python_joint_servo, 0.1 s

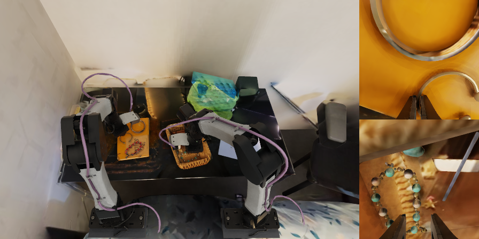R joints 36 110 72 -50 -6 -59, 275 -27 42, -2 12 -99, 100 9 -1, 21. L joints 7 113 74 -51 5 61, 352 278 34, 2 -9 -100, -80 -60 4, 4. Camera -89 30 893, 52 -1 -86, 0 -100 1
right.servo_j([0.624, 1.915, 1.261, -0.866, -0.112, -1.032])
right.gripper.move(0.021)
left.servo_j([0.127, 1.965, 1.292, -0.891, 0.092, 1.056])
left.gripper.move(0.004)

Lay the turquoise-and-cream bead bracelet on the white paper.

right.servo_j([0.625, 1.931, 1.218, -0.804, -0.111, -1.021])
left.servo_j([0.137, 1.965, 1.314, -0.883, 0.098, 1.066])
left.gripper.move(0.000)
